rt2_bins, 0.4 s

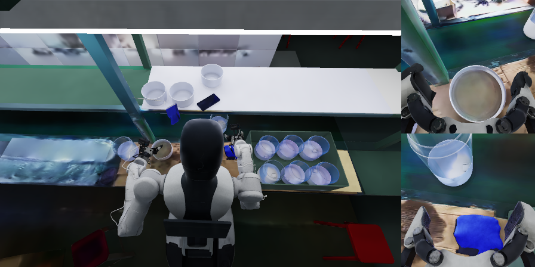R 461 -235 200, 81 14 -57, 15 -99 -3, 120. L 360 348 231, 94 -26 -24, -27 -96 -2, 120. Camera -184 -25 1356, 49 3 -87, 3 -100 -1

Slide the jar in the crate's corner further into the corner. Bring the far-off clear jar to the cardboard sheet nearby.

0 126 102 144 131 129 116 114 127 145 132 121 140 129 113
